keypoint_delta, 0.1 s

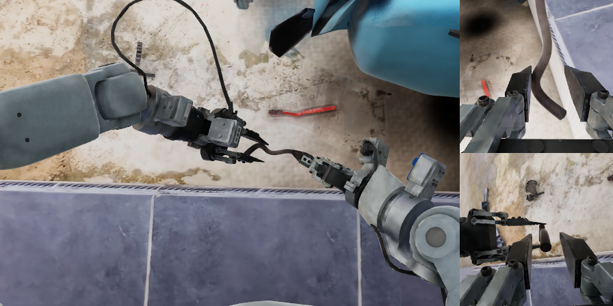R 122 998 247, -58 60 54, 68 73 -9, 28. L 56 1053 269, 79 60 -14, -25 11 -96, 31. Camera 1338, 0 97 25, 100 0 0

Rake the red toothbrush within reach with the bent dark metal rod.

R495504502519520497481479502 L500500500508497529492503470
